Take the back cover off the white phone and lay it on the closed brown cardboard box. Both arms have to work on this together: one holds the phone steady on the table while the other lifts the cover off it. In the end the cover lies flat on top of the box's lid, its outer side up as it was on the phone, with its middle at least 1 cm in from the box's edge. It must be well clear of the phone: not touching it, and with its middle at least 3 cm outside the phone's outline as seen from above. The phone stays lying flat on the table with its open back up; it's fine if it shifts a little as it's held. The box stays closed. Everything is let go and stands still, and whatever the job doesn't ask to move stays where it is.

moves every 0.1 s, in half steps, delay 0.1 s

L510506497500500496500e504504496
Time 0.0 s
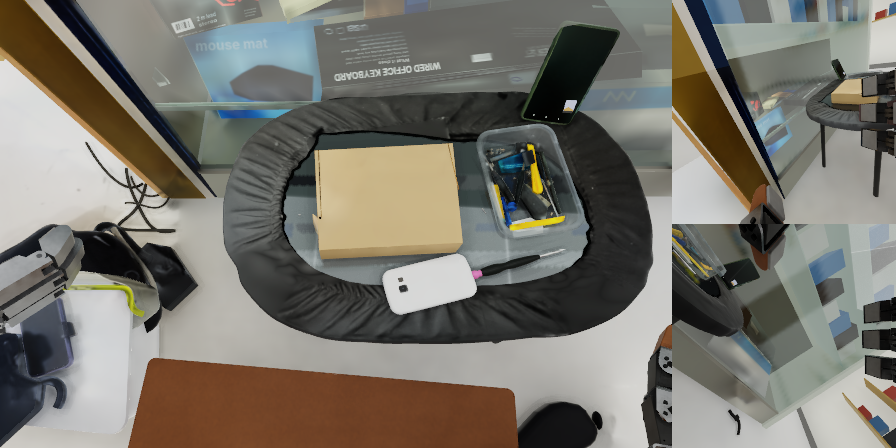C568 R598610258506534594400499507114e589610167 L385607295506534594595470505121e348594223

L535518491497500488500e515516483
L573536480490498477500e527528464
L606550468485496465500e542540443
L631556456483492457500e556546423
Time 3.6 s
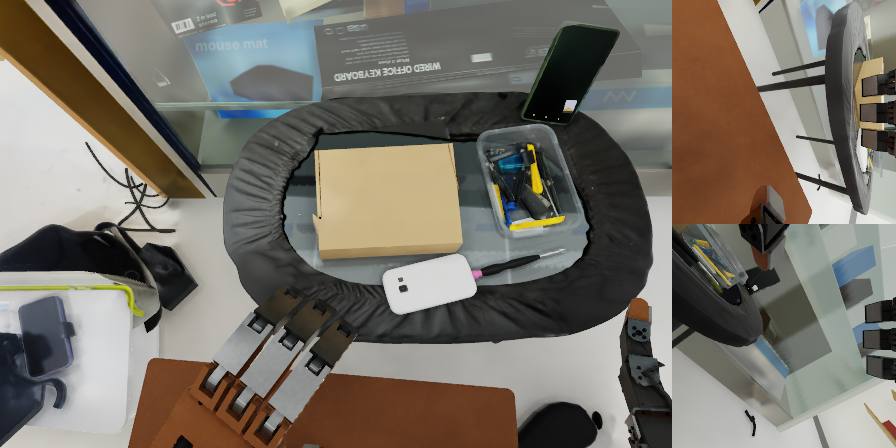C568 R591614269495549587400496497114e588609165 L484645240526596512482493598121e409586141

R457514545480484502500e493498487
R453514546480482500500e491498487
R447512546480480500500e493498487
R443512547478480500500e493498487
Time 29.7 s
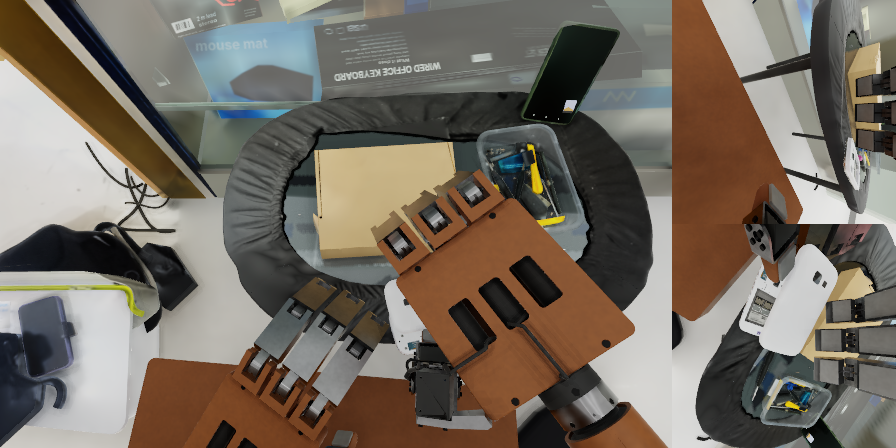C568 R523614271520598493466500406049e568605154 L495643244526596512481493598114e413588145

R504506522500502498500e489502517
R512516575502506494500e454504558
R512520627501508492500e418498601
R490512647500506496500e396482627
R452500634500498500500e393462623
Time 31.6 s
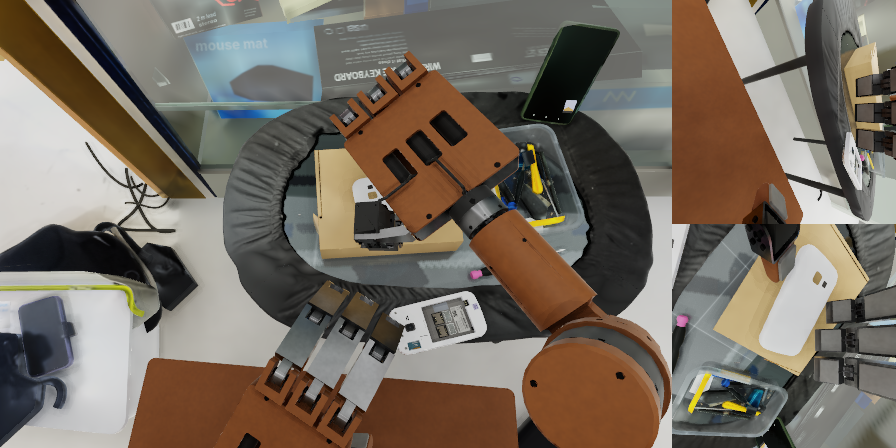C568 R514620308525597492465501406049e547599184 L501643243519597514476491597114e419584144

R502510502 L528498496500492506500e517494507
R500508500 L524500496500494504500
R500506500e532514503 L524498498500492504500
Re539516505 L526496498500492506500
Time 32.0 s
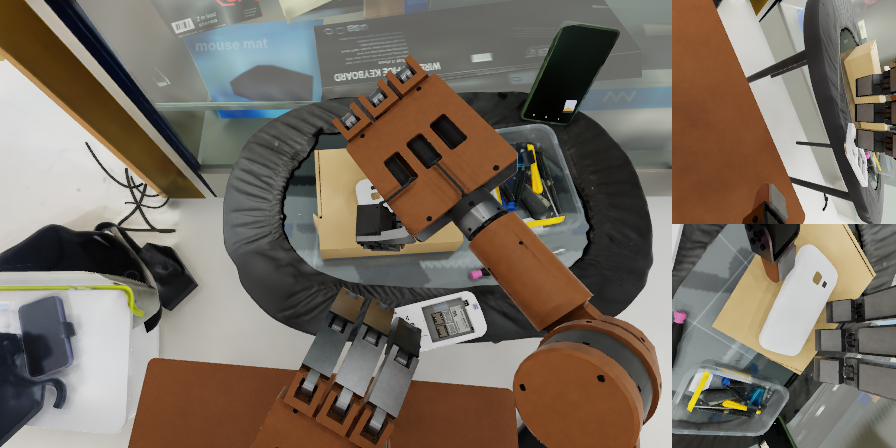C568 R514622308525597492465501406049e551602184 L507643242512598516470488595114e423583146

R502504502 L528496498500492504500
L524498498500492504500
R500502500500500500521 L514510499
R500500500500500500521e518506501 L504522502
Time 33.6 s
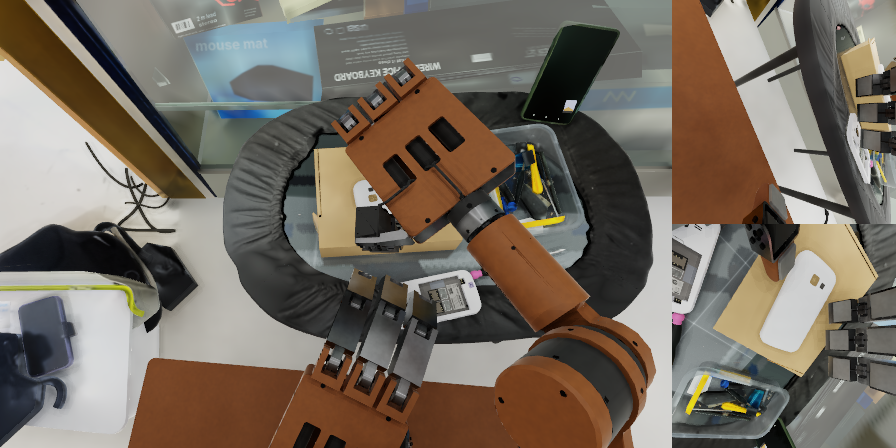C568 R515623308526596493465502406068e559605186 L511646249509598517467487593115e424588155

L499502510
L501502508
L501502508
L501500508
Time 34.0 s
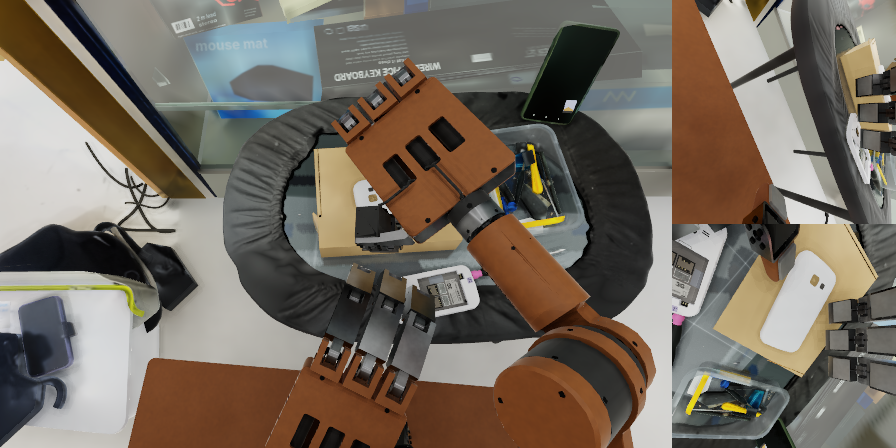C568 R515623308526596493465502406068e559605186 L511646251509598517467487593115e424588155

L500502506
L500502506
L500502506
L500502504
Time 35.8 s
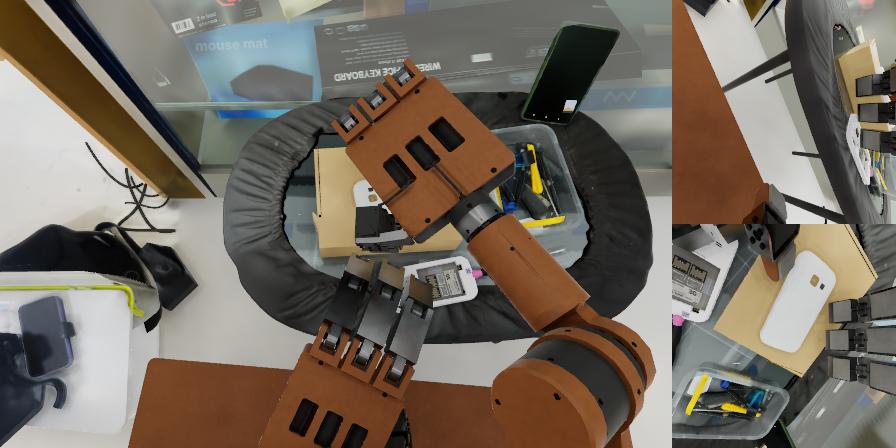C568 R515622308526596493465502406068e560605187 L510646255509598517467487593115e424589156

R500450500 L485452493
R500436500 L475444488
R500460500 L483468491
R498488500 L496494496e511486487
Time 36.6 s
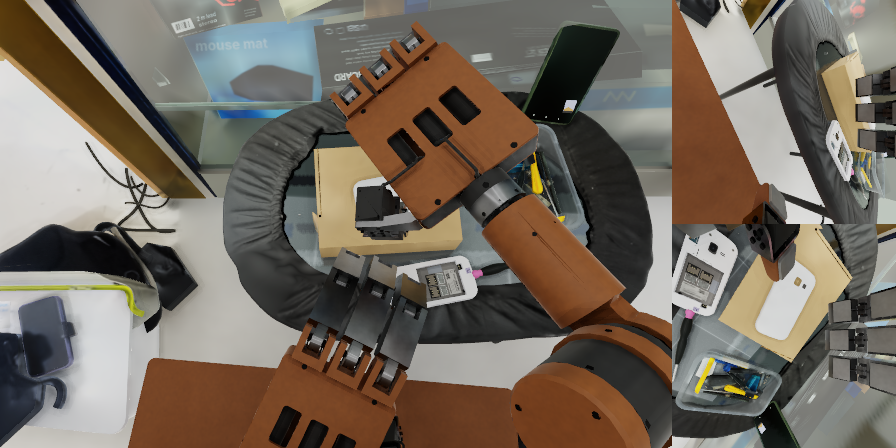C568 R515611308525597494465503406068e556603189 L507636253509598517467487594115e423584148

hold
hold
hold
hold
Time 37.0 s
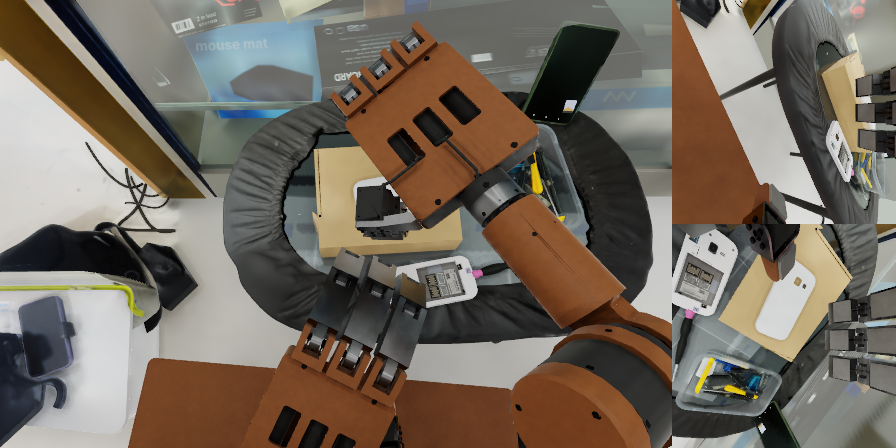C568 R515611308525597494465503406068e556603189 L507636253509598517467487594115e423584148

hold
hold
hold
hold
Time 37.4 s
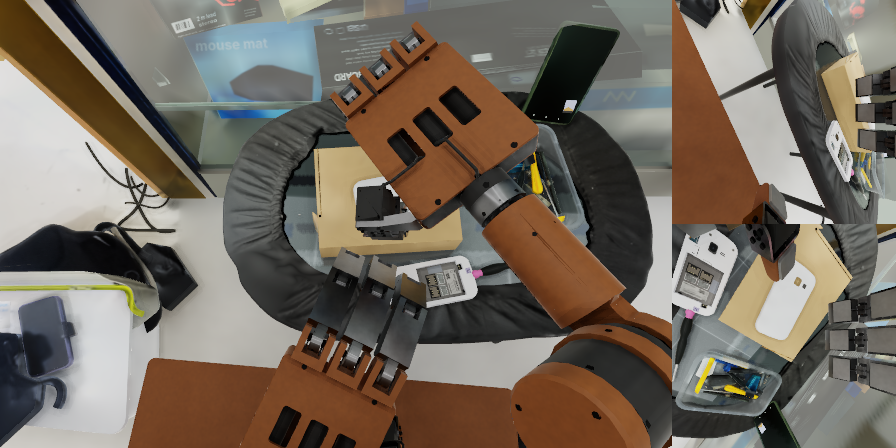C568 R515611308525597494465503406068e556603189 L507636253509598517467487594115e423584148

hold
hold
hold
hold
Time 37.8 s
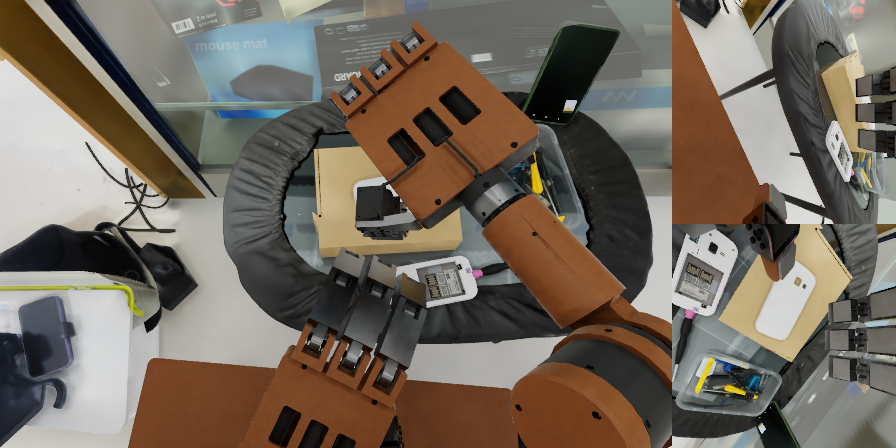C568 R515611308525597494465503406068e556603189 L507636253509598517467487594115e423584148

done
